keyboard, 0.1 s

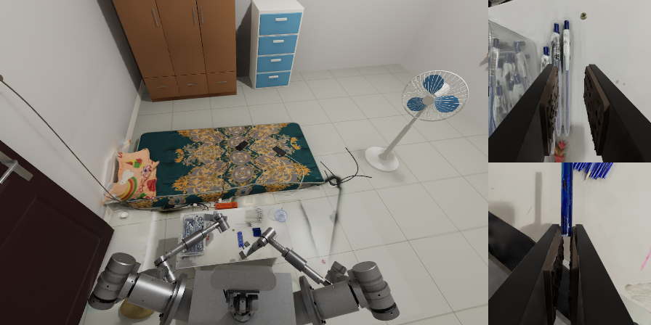R 34 1431 378, -27 96 7, 80 19 57, 4. L -201 1418 590, -22 93 31, 97 24 -2, 17. Camera 1498, 1 79 62, 100 -1 0

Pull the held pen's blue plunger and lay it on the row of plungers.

R> d6 w7 i1 q5 l1 x4 L> x1
